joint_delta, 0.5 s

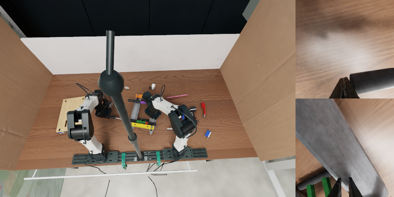R joints 31 100 65 -54 -1 74, 258 -93 63, -1 2 -100, -69 -72 -1, 9. L joints 3 99 63 -60 10 17, 270 232 64, -10 -18 -98, -23 -95 20, 2. Camera -149 -35 1010, 51 -3 -86, -5 -100 0

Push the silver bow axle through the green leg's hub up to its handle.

R495513477498513496499 L462488493508509457499
